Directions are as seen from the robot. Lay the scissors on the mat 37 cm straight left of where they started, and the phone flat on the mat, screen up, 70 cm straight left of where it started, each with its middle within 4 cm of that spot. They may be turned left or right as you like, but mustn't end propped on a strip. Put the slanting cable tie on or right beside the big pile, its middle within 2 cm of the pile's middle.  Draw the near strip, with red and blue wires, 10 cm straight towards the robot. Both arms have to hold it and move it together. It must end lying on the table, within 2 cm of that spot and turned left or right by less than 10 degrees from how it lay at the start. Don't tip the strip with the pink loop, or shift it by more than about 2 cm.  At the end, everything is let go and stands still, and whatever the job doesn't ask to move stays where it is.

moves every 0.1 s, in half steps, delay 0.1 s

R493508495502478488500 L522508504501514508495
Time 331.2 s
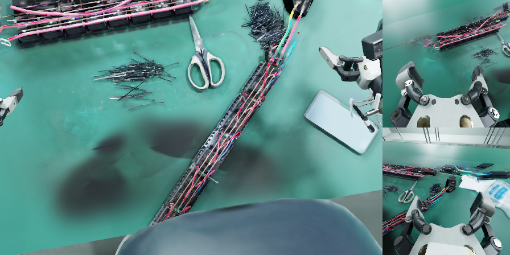C581 R574713329459526587591501542121e594705197 L407708299508557582599502489120e428701180

R485516490506454477500 L543516507501528516495
R491520490507446471493 L569528511500544522489
R492520489507448471493 L585534514501554529492
R494520489507448471492e604440555 L591538515501558531487
R494520489506446473500e603430563 L592534517501558531491e434470518
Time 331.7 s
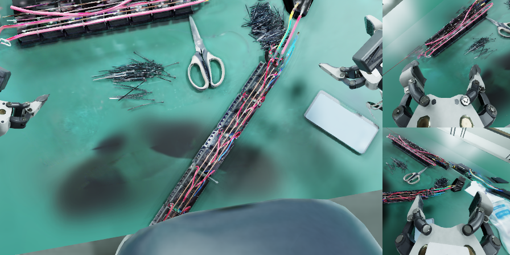C581 R570717325431533564561479577113e610697207 L424713303527559576585523452106e422699182

R497526483505444468495 L592534517503560533487e426464531
R496524485505446470500 L591536515503560533491
R500522486505446468494e577388587 L593536515501560531487
R503524484505446466500 L590532517501558531491e452464573
R507522485507446469494 L590530519503558533486e446450582
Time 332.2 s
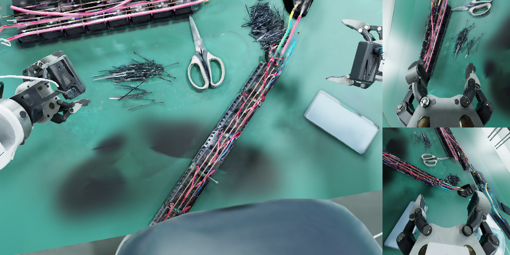C581 R568723320419552527509464593105e630677224 L448722307546567558540543419087e410691193

R505516485507446471500 L586532518502560535491
R510520477500476478500 L589532516503560533487
R513526470492504485500 L586530518505558533491
R523544443481530491500e540438454 L584532518502560535487e495424621
R536548429476548496500e551394449 L584530520502560535491e516422628
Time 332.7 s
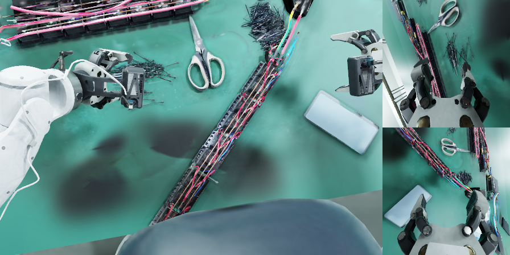C581 R570728314425564516491467594102e634660232 L471730310550580534480549415068e405678218

R557558410473558494494e545350463 L583528524504558535487
R568566394469558493494e523336494 L586530522505558533491
R570562394469552493495 L586530520505560533486
R558554404470548495500 L582528521504558535491e604416608
R547542423476538496500 L581528523504558535487e626416596
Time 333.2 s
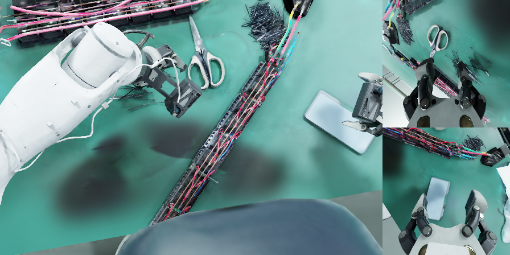C581 R586741293441572537543489589096e640632228 L496739314536593511424536447046e425661246

R536532441484530497500 L575528526506558535491
R517514468492516499500 L561524524505546529490
R505506483 L549518520504536525494
L522510516504518515500
L505502509503506505500
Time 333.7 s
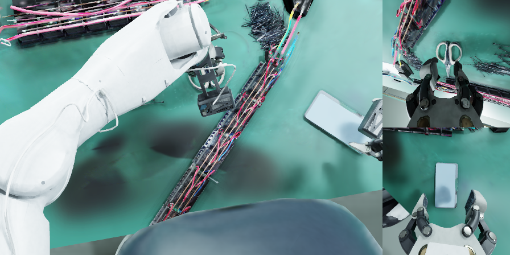C581 R589744288446574539552492585096e639626229 L510744317520598505405521476035e448651257

L493500505
L495500503
hold
hold
R498520500500502500500 L500518502500498500500
R498538502500504500500 L500536502
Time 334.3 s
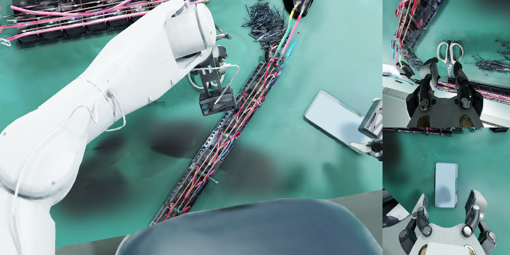C581 R589745288446574539552493585096e639628228 L509744319520598506405521476035e452652257

R497544504500506502500 L500548498
R499536506 L501544496498498502500
R499530506 L501538496
R499524504502502500500 L501530496
R499520504 L501524496
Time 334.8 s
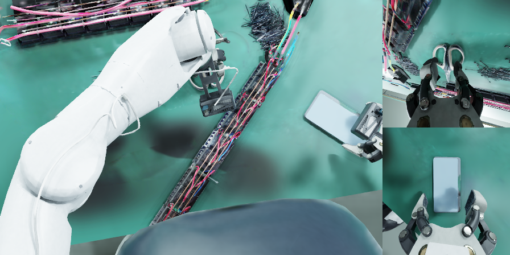C581 R589754288447574541555493583096e641638227 L509754319519598506405520475035e457657255

R500518502 L501520496
R500516502 L501520496
R500512502 L501516496
R500512502 L501516496
R500512502 L501516496
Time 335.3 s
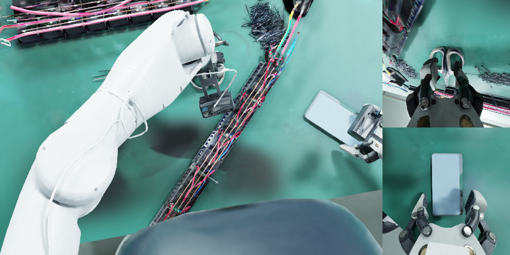C581 R589757288447574541555493583096e641642226 L509757319519598506405520475035e460660254

R500510502 L501514494
R499504504500500498460 L501508494500498500466
R499500504500500498460 L503504496500498498466
R500500502500500500460 L499504494498500500478
R500500500500500500460 L499504496498500500478
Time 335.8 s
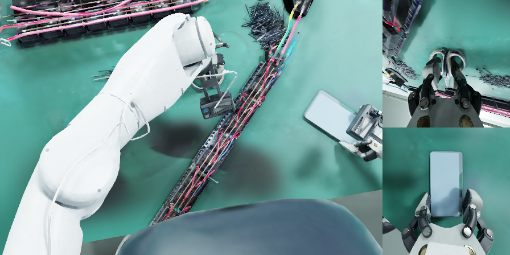C581 R589758288447574542555493583081e641643225 L509758319520598506406521474023e461660254

R500500500500500500460 L499504496498500500478
R500500500500500500460 L499504496
L501504496
L501504496
L501504496
L501504496
L501504496
L500504498
L500504498
L498504498
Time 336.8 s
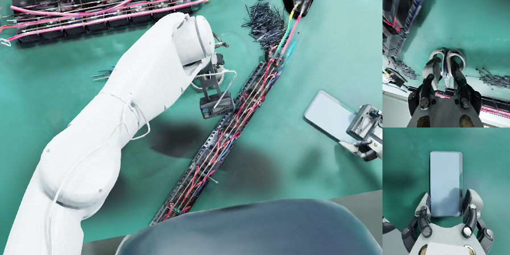C581 R589758288447574542555493583081e641643225 L509758319520598506406521474023e461661254

L499504496
L501504496
L501504496
L500504498
L500504498
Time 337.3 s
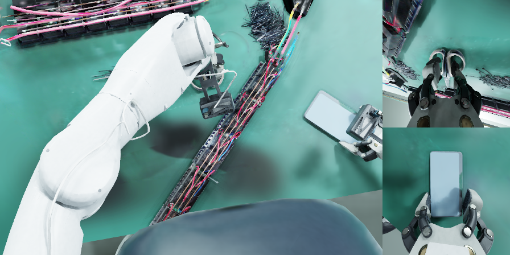C581 R589758288447574542555493583081e641643225 L509758319520598506406521474023e461661254

L498504498
L499504496
L501504496
L500504498
L500504498
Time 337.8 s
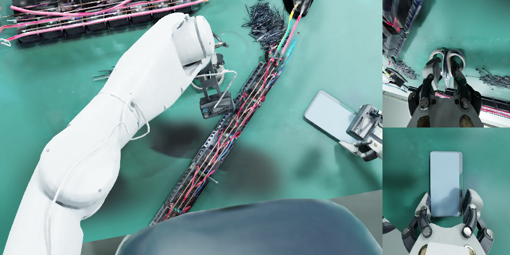C581 R589758288447574542555493583081e641643225 L509758319520598506406521474023e461661254

L498504498
L498504498
L501504496
R500476500 L506496477
R500452500 L511488459
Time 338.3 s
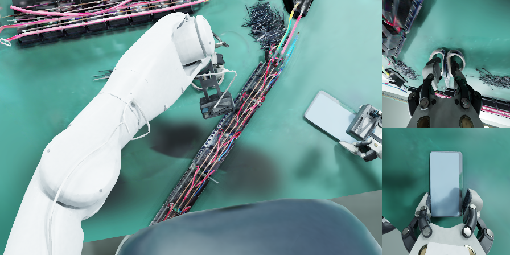C581 R589757288447575541555494583081e640640226 L509758318519598507406520474023e458660254

R486422502 L511456459496498499490
R472406499 L512426478498496498490
R424426492502490500490 L465424502503482496490
R389452486502482500490 L418442505502470498490
R360472479501478504490 L382470501502464498490
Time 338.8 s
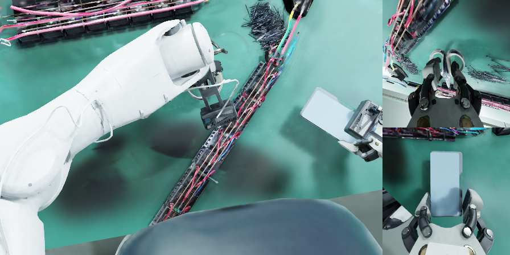C581 R574741284446576536549493587081e639633228 L498746312517598508411519458022e436655253

R353480484503480505490 L381484497503466496490e389488470
R349484484503482505490 L374498492500464498490e400486466
R349484484503484505490 L368496499502464502490
R346482485503482507490 L368494499502462500490
R346478487503482507490 L373496496500462498490
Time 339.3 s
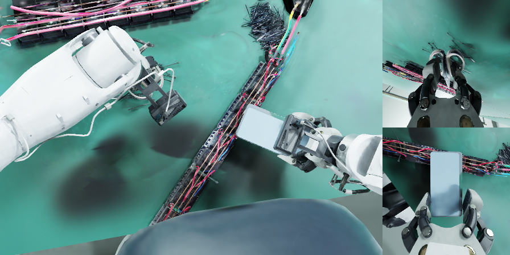C581 R538741278441576526533493594081e635661224 L465746310514598514430520431022e412653244

R348480489503484507490 L371496495500464498490e432480455
R346482485503484507490e406648507 L370494499502464498490e440476456
R349486484503482507490e392628517 L368494501502462500490
R349488482501484506490 L370496501502462500490
R355490482501488504490 L404522503502472500490
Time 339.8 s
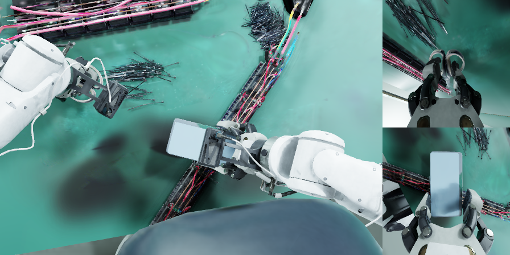C581 R506740273437575519521493598081e615691225 L435746309510598517454520414022e400651235

R355490482501490504490 L433546503502482500490e498498498
R359494483502490502490 L473548502500492500490e510498514
R359496481502490502490 L487536504
R359498481500490502490e370530517 L500520510
R361500481500490502490e370520511 L501518504
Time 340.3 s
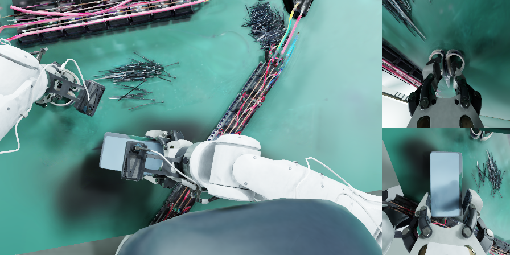C581 R467740267435575512511493599081e582704233 L427757309508598518461520410022e399652234

R360498479500492502490 L499510504
R361500480502492502490 L501502504e506484513
R360500479502490502490 L501498506502500500514e504478513
R361502481500490500490 L499496506502502502513
R367506482500490500490 L501496504502502500510
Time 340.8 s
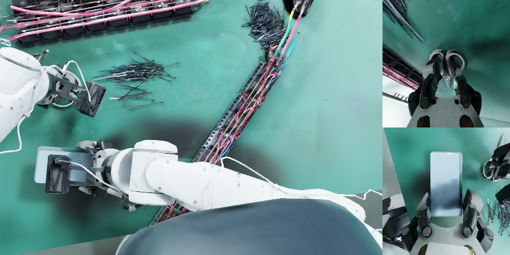C581 R433742261434575506502493600081e553702235 L427758309508598518461520410032e400650235

R371512483502490502490 L501494506
R415542488 L501472504
R454566495 L499450504e488458500
R488568502 L499436506e486450498
R496548501 L497434506
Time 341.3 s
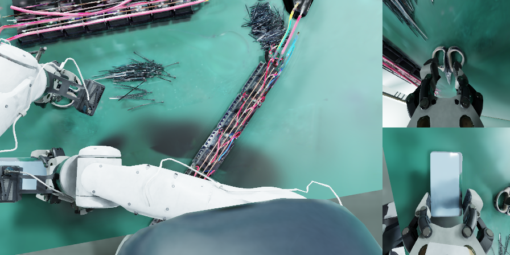C581 R418754259433574505499493600080e536696236 L427751309509598518461520410033e399647235

R498518502 L498460502
L502486502
R496494501 L502496502
R496496501
R496496501
R498496502
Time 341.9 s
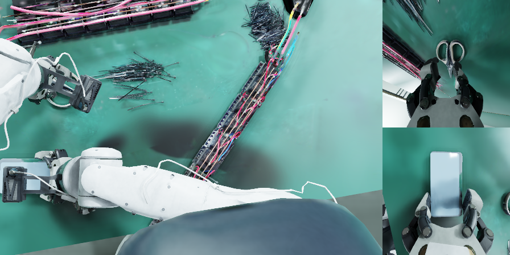C581 R418756259433574505499493600080e535695235 L427746309508598519461520410033e397643234

R498496502
R498496502
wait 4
R500508502 L520504501496486497500
R500516502 L540506502495470495500
R502514500 L565510500493458491493
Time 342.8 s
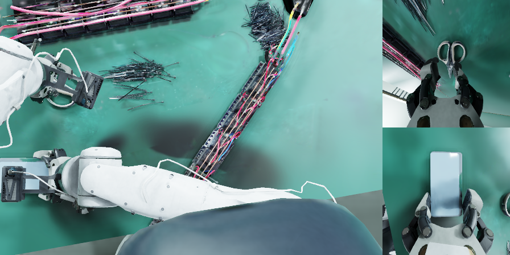C581 R417757259433574505499493600080e534695235 L432746310508598518476519405032e400644236

R502508498 L577512498490450488493e528520525
R500502498500500500515 L585512498490448488490e536518530
R502502498500500498515 L579512503489448492494
R502502498500500498512e502494514 L577512500489448490492
R502504498e503494517 L581512501490448488494
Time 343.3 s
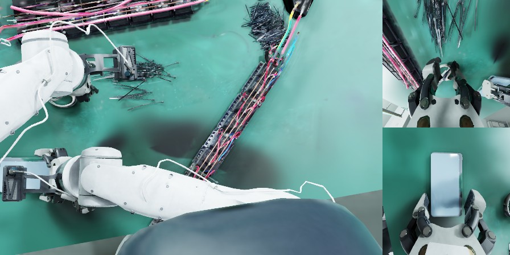C581 R417757259433574505499493600093e534695236 L452748310510599513526510404019e408650242

R505488505 L579514501490446488491
R504470503 L581514501490446488494
R500448500 L567512499491456490494
R500438498 L555510499493466493500e530536505
R500442500 L529506499496482497500e516526499
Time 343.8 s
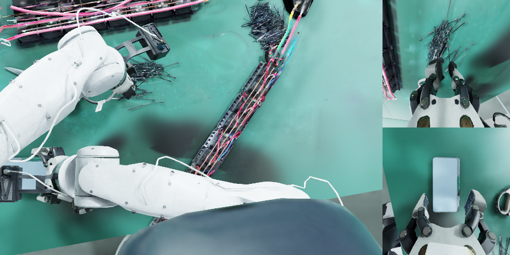C581 R418748259433574505499492600093e536694238 L468750311513599511560501420009e415656246

R498452498 L513504496498494498500
R500474498
R501492496e504494515
R503504496e504494515
R502504498
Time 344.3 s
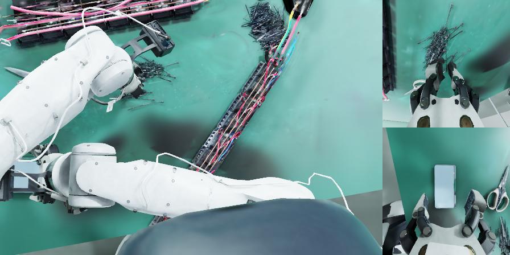C581 R417742260433574505499492600093e536694240 L470751310514598511562500422009e417658246

R501502496
R501504494
R503504496
hold
hold
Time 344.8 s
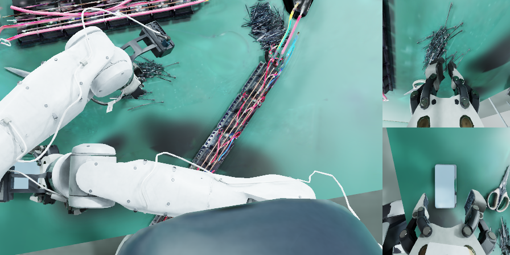C581 R418742259433574505499492600093e538694241 L470751310514598511562500422009e417659246

hold
hold
R522498504500496498500 L500518500500502500500
R545496509501492496500 L500536500500504500500
R576494518503486494500 L500542498
R595488524503482492500 L498536498
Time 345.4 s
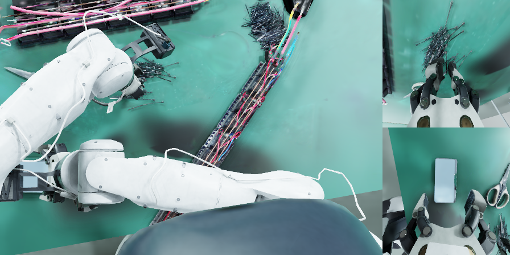C581 R429742261436577500491492599093e547695245 L470757310514598511561500421009e418661246

R618486533504478488500 L500526500
R628484537506476489500 L500522498
R633486544508476489496 L500512498
R635488544506474489500 L498506498
R634490550506474487495 L499506496498500500491
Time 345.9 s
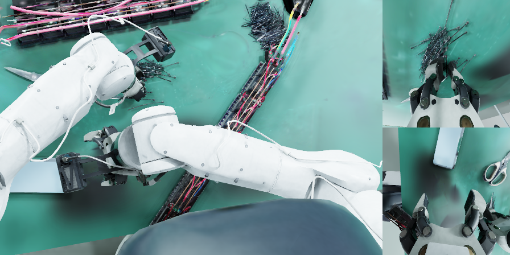C581 R458739267445583490469491595090e567695253 L470759311514598511561500421009e420662246

R633492556508476487500 L499506496498500500491
R628494559508476487500 L496504497
R630496562506476487500 L498504500
R627498565506474487500 L498484500
R628502571508472485500e580396558 L498464502
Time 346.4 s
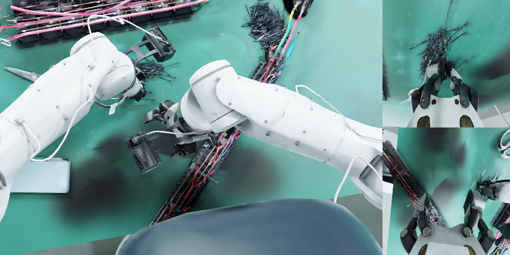C581 R491739280459589482445492583088e588682262 L470759310514598510561499421001e421662247

R624506575507474485495e575326587 L504466523500524500500
R636508587511472482495 L512474549502546498500
R641510594511472480500 L511486558504550501500
R644510596512470478500e483330540 L507494558502548500500
R638512597509472479500e474380524 L504494537502526500500e548502516
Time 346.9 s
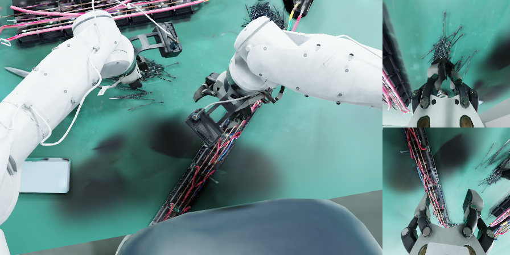C581 R518741296472593477426495567084e597651275 L472756318517598504529499404001e427659250

R623508591509474481500e478430513 L499494518
R592508568507482485500 L501496504
R560506544504488490500 L502496502
R527504521503494496500 L502494502
R511502510e489488502 L504496503
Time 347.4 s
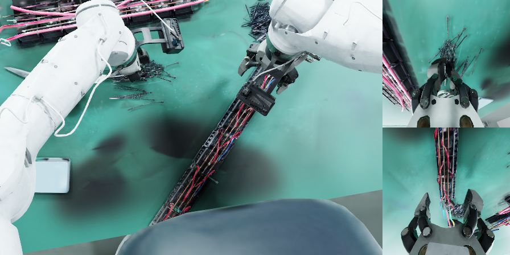C581 R538743311485596478417499555084e593637278 L471755320517599505527500404001e432660252

Re489488502 L504496503
L502496502
hold
hold
hold
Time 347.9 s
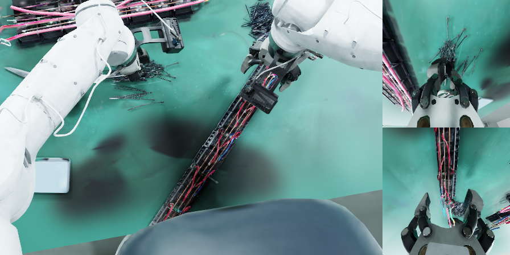C581 R538743311485597479417500555084e593636278 L471755320517598505527500404001e432660252

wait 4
L500506500
L502512500
L500518500
L499522496
L497516495
L497508495
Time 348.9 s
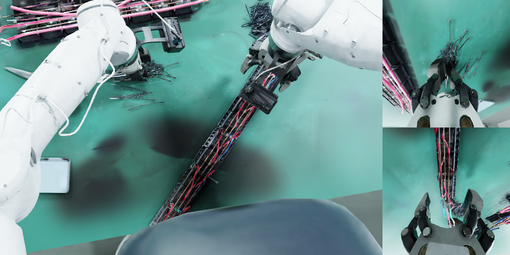C581 R539743311485597478417500555084e593636278 L472757321517598505528500404001e434661252

L499506496498502500514
L499506496498502500510
L496506497500500502507
L497504495
L499504496
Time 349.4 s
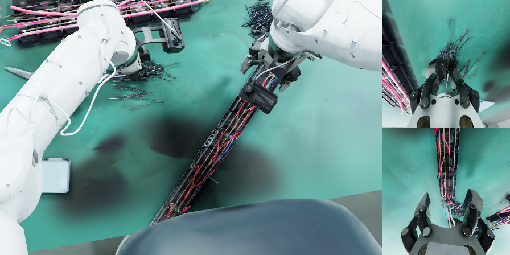C581 R539743311485597478417500555084e593636278 L472757321517598505527500404010e434661252

hold
hold
hold
L500478500
L500456500
L510430491500496500500
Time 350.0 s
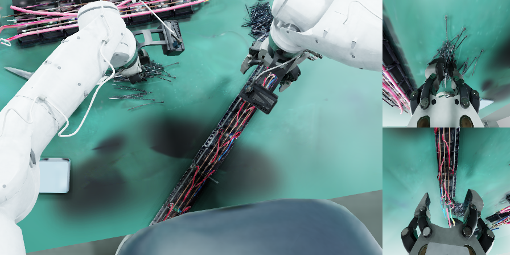C581 R538743311485597478417500555084e593636278 L471755319516599504527499404010e431660251

L518418477500492502500
L539442437497482506516
L554472407494472509516
L563490385490470511524
L564496381490470511515
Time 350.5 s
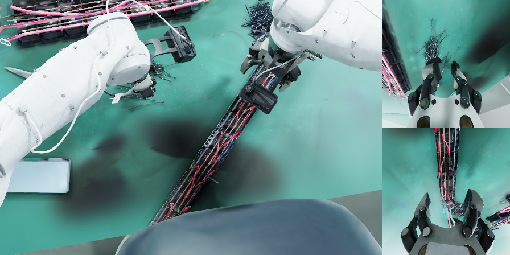C581 R538743311485597478417500555084e593636278 L479744302507600502548498412030e422656250

L562496380490468511522
L562496380488468510515
L562498378488470510521
L564498379490470511514
L556498390490472511519e534500514
